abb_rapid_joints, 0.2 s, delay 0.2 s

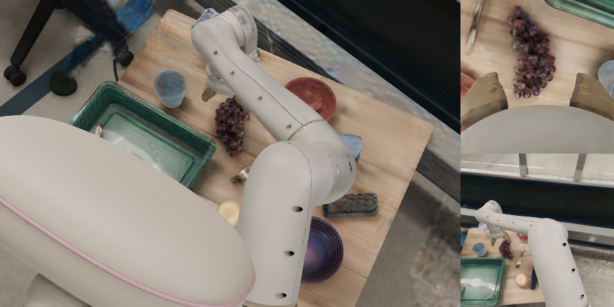R joints 15 59 57 53 -47 88 -131, 657 168 106, 1 0 -100, -21 98 0, 100. Camera 39 -147 1310, 38 19 -91, 45 -89 0
MoveAbsJ [15.4,59.0,57.4,53.4,-46.7,88.3,-131.5], vmax, fine, tool0;
g_MoveTo 100.1;

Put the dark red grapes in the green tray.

MoveAbsJ [15.2,59.6,57.4,53.4,-47.1,87.8,-131.3], vmax, fine, tool0;
